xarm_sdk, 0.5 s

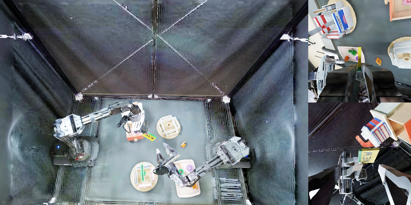R -15 -49 255, 86 51 -5, -37 54 -76, 59. L 68 35 272, -42 -38 -83, 91 -11 -41, 5. Camera -224 9 1256, 44 -1 -90, 1 -100 2
right.set_servo_cartesian([-14.9, -48.6, 254.7, -93.7, 40.3, -61.3])
right.set_gripper_position(828)
left.set_servo_cartesian([68.2, 35.1, 271.9, -153.8, 22.8, 93.8])
left.set_gripper_position(70)

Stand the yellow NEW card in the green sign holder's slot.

right.set_servo_cartesian([-53.1, -118.0, 251.7, -109.7, 43.1, -61.5])
right.set_gripper_position(781)
left.set_servo_cartesian([34.8, 45.3, 309.1, -144.7, 29.0, 86.8])
left.set_gripper_position(0)
